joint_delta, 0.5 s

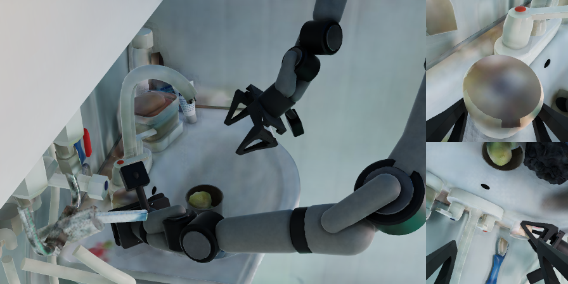R joints -108 20 -117 -111 -58 5 -42, 411 21 258, 68 10 -73, -41 87 -26, 79. L joints -31 39 -39 -71 37 -3 -37, 593 170 159, 57 -71 -41, -78 -63 0, 61. Camera 312 909 830, 14 -82 -55, -99 -16 0

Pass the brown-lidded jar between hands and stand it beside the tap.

R518518509501489492485502 L509461519555473479486485
